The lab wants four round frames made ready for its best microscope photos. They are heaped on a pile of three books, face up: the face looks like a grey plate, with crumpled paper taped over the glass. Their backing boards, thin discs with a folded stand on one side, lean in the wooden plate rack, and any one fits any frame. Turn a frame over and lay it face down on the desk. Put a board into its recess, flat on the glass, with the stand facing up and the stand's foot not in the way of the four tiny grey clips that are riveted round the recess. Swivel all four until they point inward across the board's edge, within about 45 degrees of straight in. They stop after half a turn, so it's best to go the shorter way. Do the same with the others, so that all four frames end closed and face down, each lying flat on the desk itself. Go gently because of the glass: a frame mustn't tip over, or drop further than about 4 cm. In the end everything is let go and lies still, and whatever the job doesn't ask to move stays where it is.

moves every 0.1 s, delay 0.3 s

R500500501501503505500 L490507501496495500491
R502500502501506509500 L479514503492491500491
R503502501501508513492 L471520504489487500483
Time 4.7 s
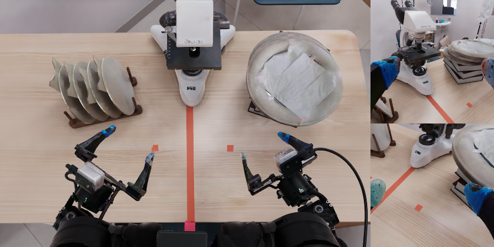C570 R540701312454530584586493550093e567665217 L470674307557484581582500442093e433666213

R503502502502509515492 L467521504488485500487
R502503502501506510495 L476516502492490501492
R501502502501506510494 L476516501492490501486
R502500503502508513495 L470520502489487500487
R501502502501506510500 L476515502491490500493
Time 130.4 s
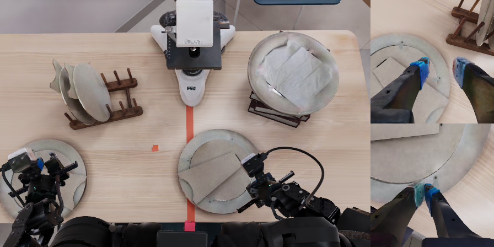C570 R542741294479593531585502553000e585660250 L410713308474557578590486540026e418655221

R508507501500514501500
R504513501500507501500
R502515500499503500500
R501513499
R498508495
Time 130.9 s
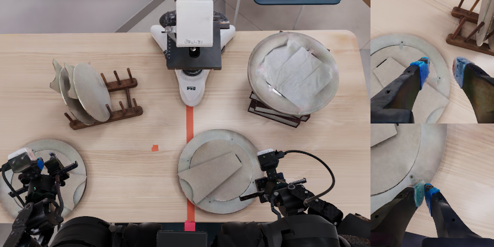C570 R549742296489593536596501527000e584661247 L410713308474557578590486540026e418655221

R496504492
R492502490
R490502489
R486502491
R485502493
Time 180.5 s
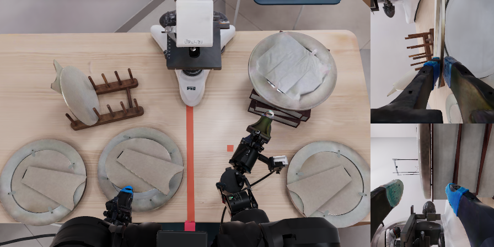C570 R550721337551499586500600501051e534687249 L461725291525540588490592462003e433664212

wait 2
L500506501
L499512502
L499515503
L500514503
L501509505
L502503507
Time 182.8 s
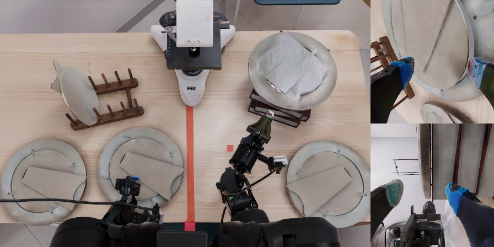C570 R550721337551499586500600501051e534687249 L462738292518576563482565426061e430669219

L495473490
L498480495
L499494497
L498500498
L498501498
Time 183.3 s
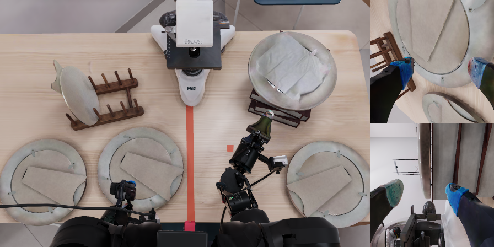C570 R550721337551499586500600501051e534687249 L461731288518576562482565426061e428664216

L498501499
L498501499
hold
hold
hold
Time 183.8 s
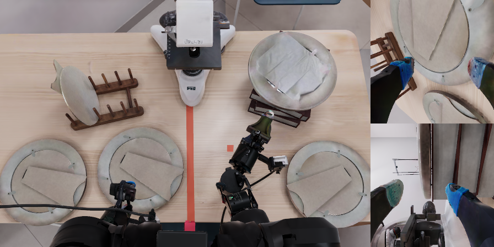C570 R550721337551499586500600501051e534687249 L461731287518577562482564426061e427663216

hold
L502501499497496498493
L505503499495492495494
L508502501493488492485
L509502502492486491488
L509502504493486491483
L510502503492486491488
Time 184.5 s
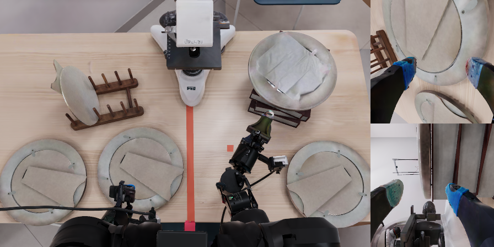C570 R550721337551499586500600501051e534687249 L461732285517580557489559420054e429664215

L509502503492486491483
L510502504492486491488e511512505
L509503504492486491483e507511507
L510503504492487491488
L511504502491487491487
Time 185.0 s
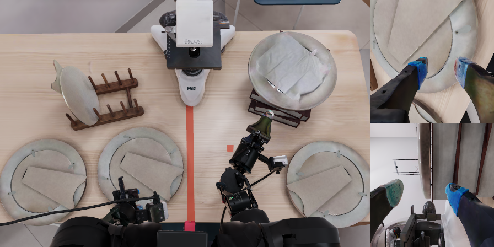C570 R550721337551499586500600501051e534687249 L466734285517587546523542412025e438670214

L509504503492486491492e509511507
L508505503492486491490e504509509
L508506502491487492495
L510506500492488492500
L510505501494489493500e502506507
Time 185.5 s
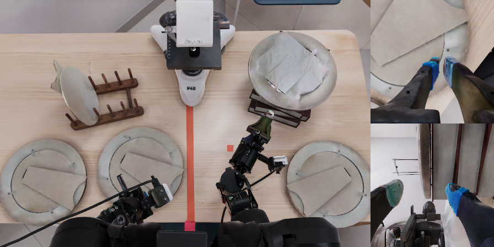C570 R550721337551499586500600501051e534687249 L470736285522591536548522415000e443675217

L507505499494491495500e494503508
L504504500497496498500
L504503499498497498500
L506503498497496497500
L506504498497495497500e495501505
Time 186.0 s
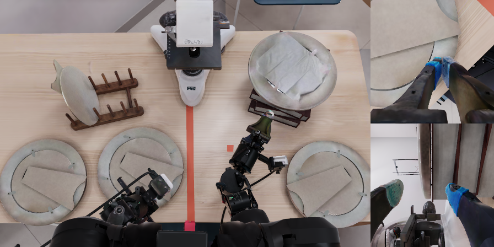C570 R550721337551499586500600501051e534687249 L474738284527592530563507423000e445678219

L506504499497494497500e493501505
L503503499
L502501500
hold
hold
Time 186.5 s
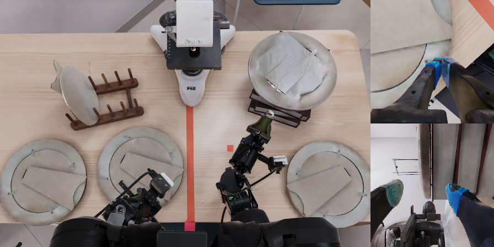C570 R550721337551499586500600501051e534687249 L476740283529592527569500427000e444678220

hold
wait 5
L500506501
L500513502
L500513502
L500510501
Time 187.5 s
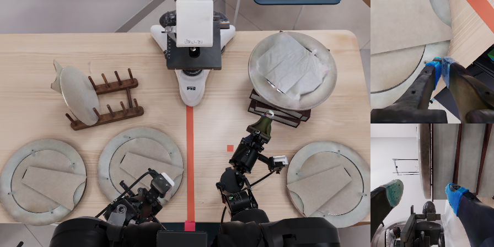C570 R550721337551499586500600501051e534687249 L477741283529592527569499428000e444678221

L499506497
L496504492
L492503490e489493496
L489502488e487492496
L486502490
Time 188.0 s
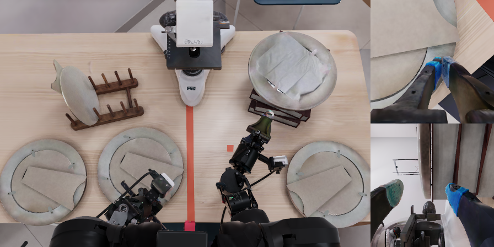C570 R550721337551499586500600501051e534687249 L477744284530591528569500428000e443679222

L486502493
L485501498
L484501501
L486501505
L488501507
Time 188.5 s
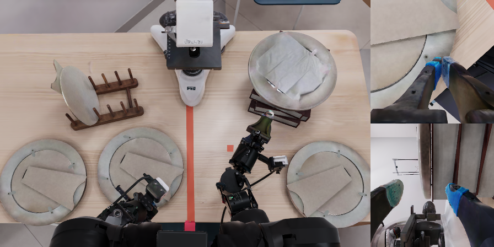C570 R550721337551499586500600501051e534687249 L474744282531591528569499428000e440677221

L488501510
L489501511e491501511
L492501512e491502512
L496501512
L499500507
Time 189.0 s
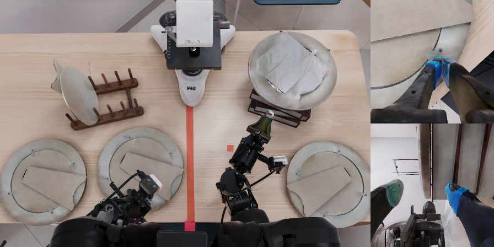C570 R550721337551499586500600501051e534687249 L469744284531591527569498428000e438677223

L500498502
L501489499
L501481499
L501485500
L499494500e494496500
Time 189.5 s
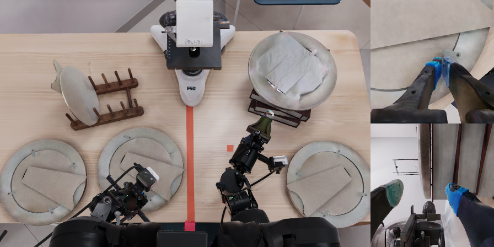C570 R550721337551499586500600501051e534687249 L468744288529592526569499428000e435678226

Le494497501
hold
L502499500
hold
hold
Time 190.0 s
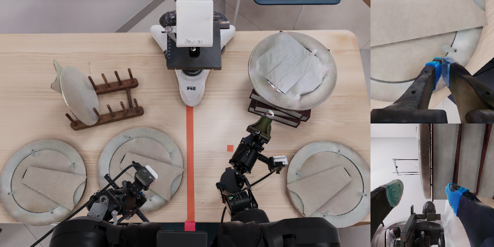C570 R550721337551499586500600501051e534687249 L467740287528592526569499428000e434676226

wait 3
L490500503500495500500
L480500507500490500500
L467501511500485501500
L462502511500483501500
L471502507500488502500
L471502507500487501500
L466502509499484500500
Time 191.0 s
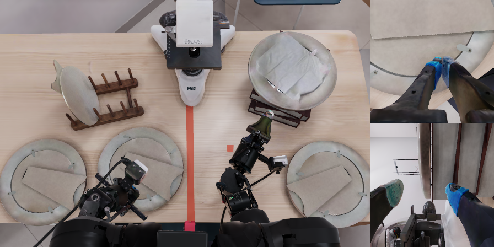C570 R550721337551499586500600501051e534687249 L461739291526591531578498438000e433676226

L470502507499487502500
L470501508500487502500
L467500512500484500500
L472501510500488501500
L484506506500494501500
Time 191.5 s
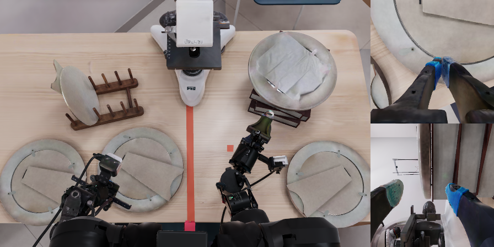C570 R550721337551499586500600501051e534687249 L447740294518592535591498458000e433675226

L490512503500496501500
L493513502500497501500
L497511501
L498506504
L495502508
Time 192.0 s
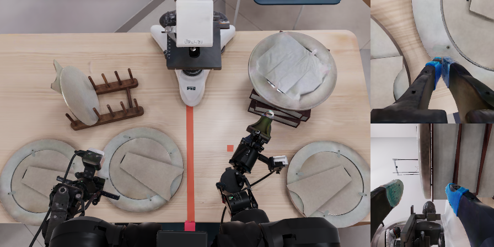C570 R550721337551499586500600501051e534687249 L437743298512592537596500471000e433677228

L496502509
L499502509
L502502509
L504502508
L507502506
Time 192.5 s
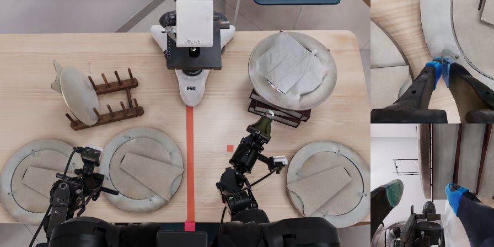C570 R550721337551499586500600501051e534687249 L437744301511592538596500472000e433678231

L509502505
L510502502
L511503499
L512503496
L513503495
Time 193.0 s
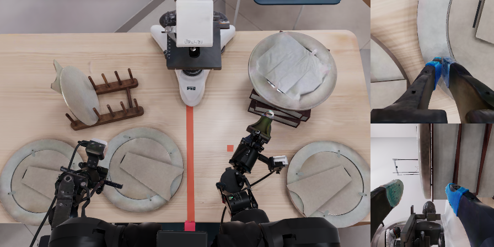C570 R550721337551499586500600501051e534687249 L440744305511592538596500471000e434680234

L509500495
L504499495
L500491496
L500482498
L499486500
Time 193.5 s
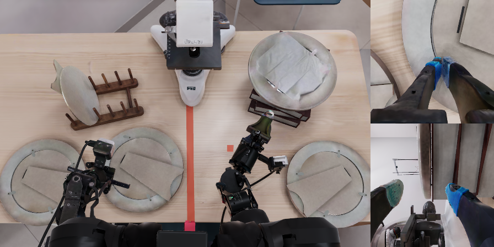C570 R550721337551499586500600501051e534687249 L444744304511592538596500471000e436681233

L497495501
L497500498
L497500498
L497500499
L497500499
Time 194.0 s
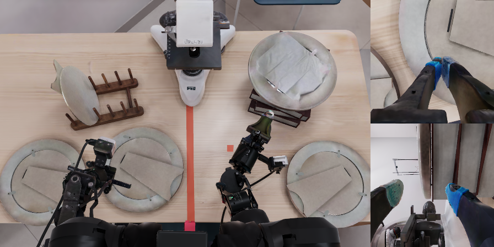C570 R550721337551499586500600501051e534687249 L445740304512592537596499471000e435680232

L498500500
hold
hold
hold
L503500514500496500500
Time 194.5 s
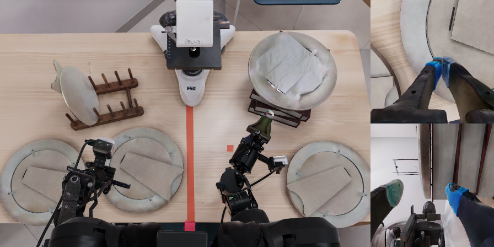C570 R550721337551499586500600501051e534687249 L445740304512592537596499471000e436681234

L507501528500493500500
L513499540502492499500
L515500539501492499500
L514500539501492499500
L510499525501496499500
L510499525500496500500
L510501530499493501500
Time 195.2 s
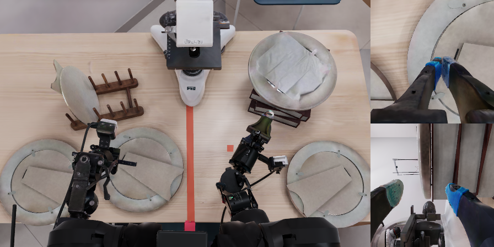C570 R550721337551499586500600501051e534687249 L447740317506592538599500484000e440685244

L515499538501493499500
L511505527501495499500
L506511515
L503513505
L503511501
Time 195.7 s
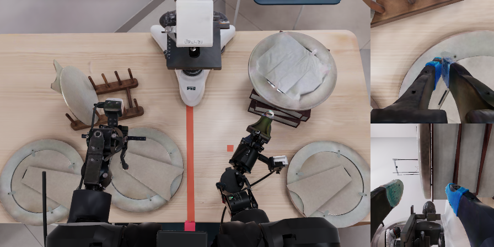C570 R550721337551499586500600501051e534687249 L451740331502592539600500496000e446686257

L500506499
L497504495
L497503491
L498504487
L499504486
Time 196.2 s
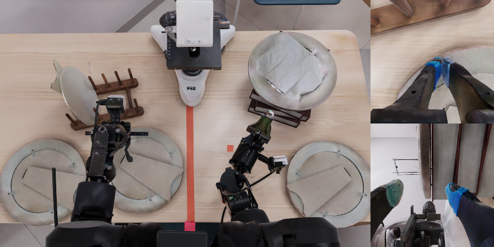C570 R550721337551499586500600501051e534687249 L451744334501592540600499498000e448686260

L501503485
L505503486
L507503487
L509503490
L510502493
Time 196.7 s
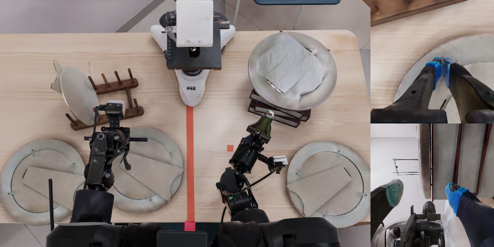C570 R550721337551499586500600501051e534687249 L451744330502591541600499497000e447687256

L509500495
L507499496
L504491497
L503482499
L503485502
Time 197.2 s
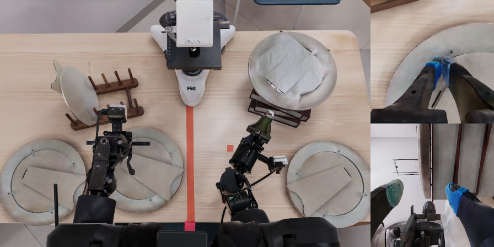C570 R550721337551499586500600501051e534687249 L452744327501592539600500498000e448687254

L502494501
hold
hold
hold
hold
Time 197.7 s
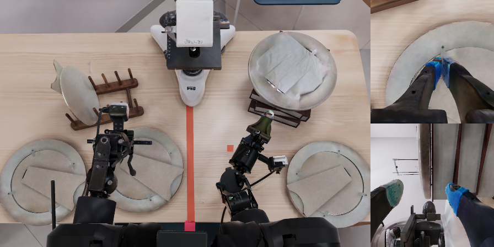C570 R550721337551499586500600501051e534687249 L454740326502592539600499497000e448687253

L512500497
L524500494
L536501491
L541501490
L537501491
L536501491
L537501490e507501499
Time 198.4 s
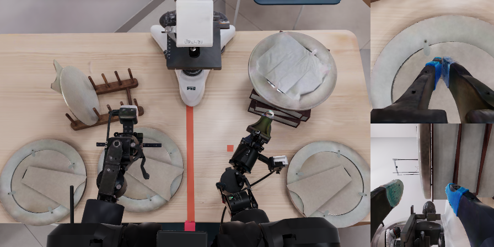C570 R550721337551499586500600501051e534687249 L462740324500592539600500498000e451688252

L537500490e504500501
L536500492
L537499493
L534499493
L521506495
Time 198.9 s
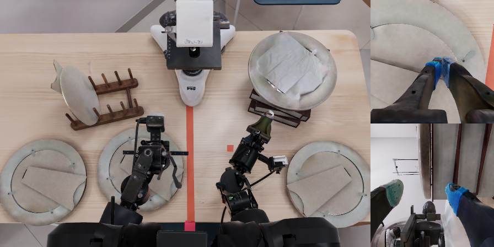C570 R550721337551499586500600501051e534687249 L478741319501593538600500498000e457689250

L510512498e500500505
L504513499e496500505
L500510501
L500504507
L500502510
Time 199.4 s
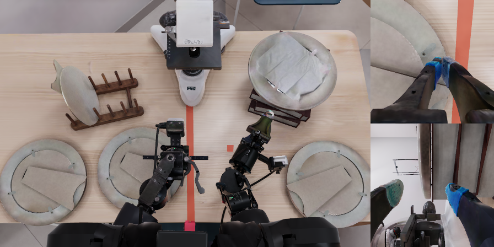C570 R550721337551499586500600501051e534687249 L490743316503592538600498498000e462689251

L498501511
L496502510
L493502508
L489502506e490499507
L487502504e487499505
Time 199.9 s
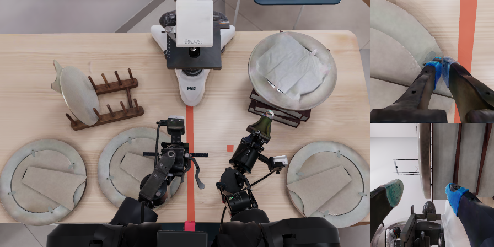C570 R550721337551499586500600501051e534687249 L490744320503592539600498497000e461689254

L484502503
L487502500
L487502499
L489502495
L489502493
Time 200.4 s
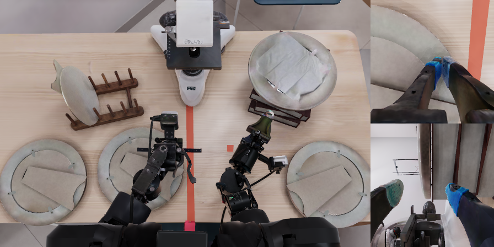C570 R550721337551499586500600501051e534687249 L485744323503592540600498497000e458688256

L492503490
L495503488
L497500491
L499498494
L500489497
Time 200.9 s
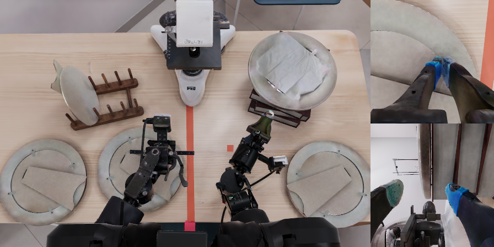C570 R550721337551499586500600501051e534687249 L481744321502591540600499497000e454688253

L500482498
L500486502
L500494502
hold
hold
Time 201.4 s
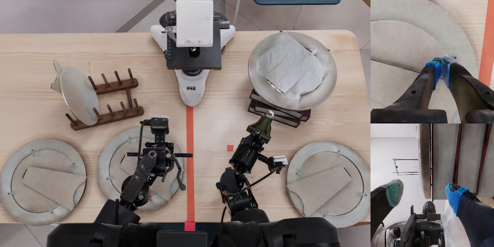C570 R550721337551499586500600501051e534687250 L480740318502592538600498497000e453688252

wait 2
R504500507 L489495503506498499514
R508500513 L476489506511495497507
R510499516 L466488506513493496507
R511500515 L464487507514493496500
R510500511e494499510 L472490504511495497500
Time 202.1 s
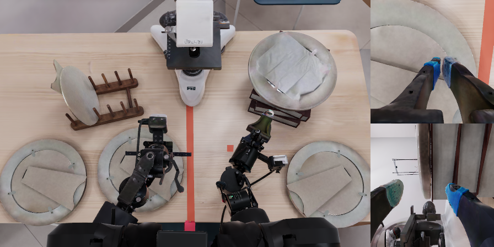C570 R550721338550500586499600501051e534687251 L478738319503590543600498499006e451688250

R510500511e492498510 L471490503511495497506
R511502510 L469488505513494495505e495495478
R507501510 L470490503510494497500e497495482
R504499505500500499460 L471490502510494496507
R503500501500500499460 L469487504514494495507
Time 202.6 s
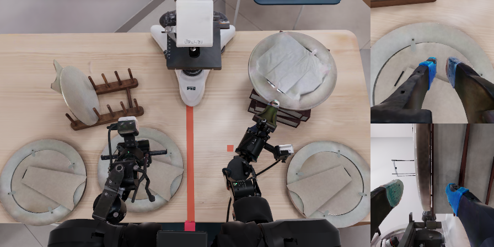C570 R554721345550499586500600501051e533686256 L463732323503578563599490508012e444686239

R502500501500500500463e493499501 L470490503511494498500
R502503500498501500481e492499501 L470490501510494497505
R505503499498502501482 L468487503513494496505
R504503500499501501482 L469491501510494498500
R502503499 L470491500510494497500
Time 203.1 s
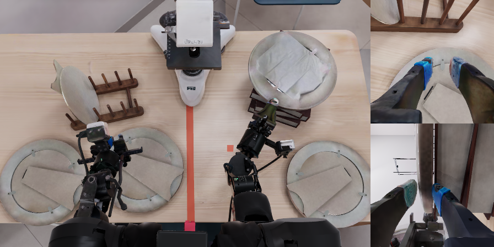C570 R554720347549497587502600502019e532686259 L448725325501560580597479514021e442683231

R502503499 L468487502513494495500
R502503499 L470491501510494497500
R502502499 L474493500508494498500
R502503499 L478492500508495497500
R502503499 L479493500507496497500
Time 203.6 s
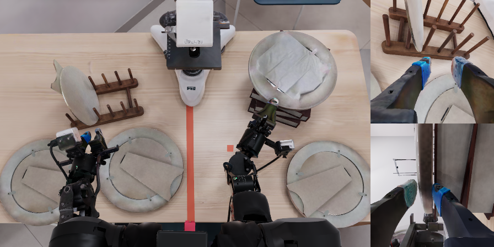C570 R554720347550498587501600502019e532686259 L433719326496543590594470519023e441681228

R502502499 L486496499505497499500
R502502499 L493499499
R502502499 L498501499
R502502499
R502502499
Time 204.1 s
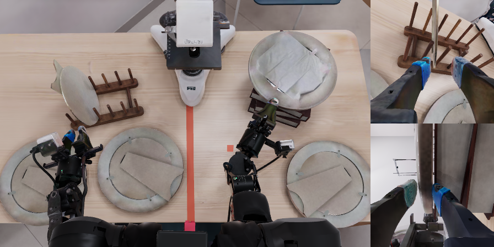C570 R554720347550498587501600502019e532686259 L426716327492533594592466520023e441681228

R503502499
R503502499
R502502499
R502502499
R502497499
R502494499
R502492499
R501491498e494500494
